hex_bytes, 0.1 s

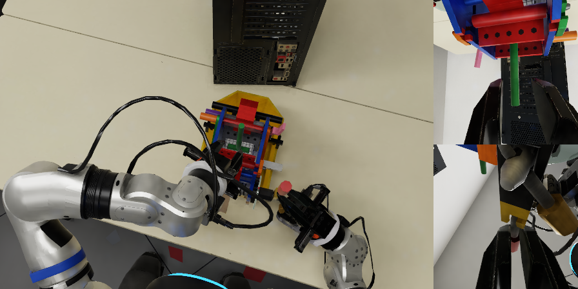R 106 705 159, -69 -58 44, -59 10 -80, 7. L 20 680 224, 38 62 69, -88 0 48, 26. Camera 942, 0 95 32, 100 0 0

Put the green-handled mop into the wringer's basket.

800800800800800800FFF800800800800800800AEE
